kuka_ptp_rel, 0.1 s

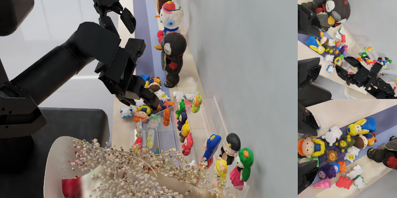R joints -3 -11 53 -111 37 67 40, 297 51 47, 26 38 -89, 93 -36 12, 56. L joints 8 100 -67 -115 40 -38 3, 223 274 186, 51 -65 -56, -79 -61 0, 48. Camera 336 -638 681, -2 75 -66, 100 3 0

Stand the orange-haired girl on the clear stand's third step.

R: PTP_REL {A1 -0.64, A2 -0.18, A3 0.38, A4 0.52, A5 -1.55, A6 0.02, A7 -1.31}
R: GRIP(54.8)
L: GRIP(49.1)
